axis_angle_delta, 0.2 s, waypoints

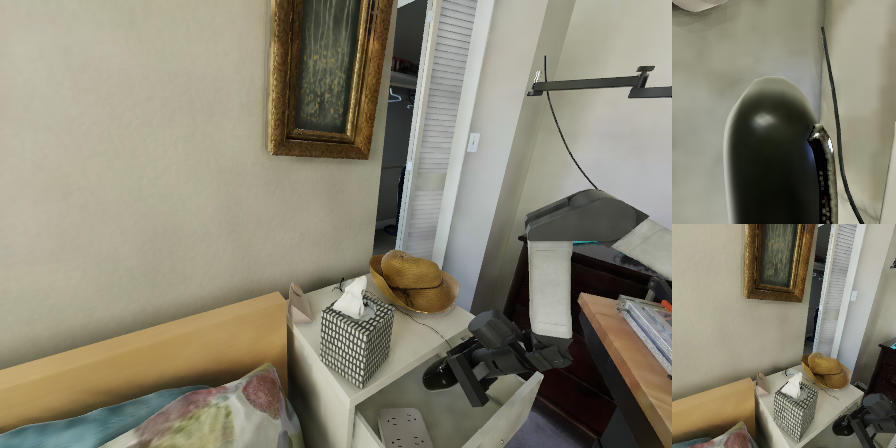R 372 -103 -67, 56 -28 -78, 67 -39 63, 48. Camera 441 535 482, 42 -85 -33, -89 -46 5

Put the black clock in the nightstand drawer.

position: 0.4 0.1 -2.2; rotation: 0.51 0.39 0.77 2.7; gripper: 0.6
